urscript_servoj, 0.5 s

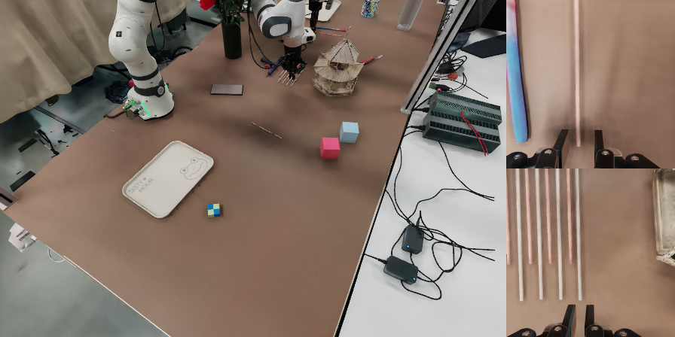R joints 34 30 8 -114 -2 149 -47, 462 -96 66, 4 10 -99, 100 1 4, 13. L joints 124 -12 -151 -160 -42 174 4, 363 430 20, 8 0 -100, 17 -99 1, 27. Camera 857 -1141 858, -30 50 -81, 87 49 -2
servoj([0.6009, 0.5166, 0.1337, -1.9979, -0.0424, 2.6063, -0.8182]) # right
rq_move(217) # right
servoj([2.1665, -0.2118, -2.6344, -2.7973, -0.7255, 3.0355, 0.0755]) # left
rq_move(178) # left

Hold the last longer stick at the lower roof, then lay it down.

servoj([0.5863, 0.5173, 0.1482, -1.9928, -0.0397, 2.5927, -0.8321]) # right
servoj([2.1348, -0.2569, -2.6241, -2.7734, -0.8145, 3.0536, 0.1309]) # left
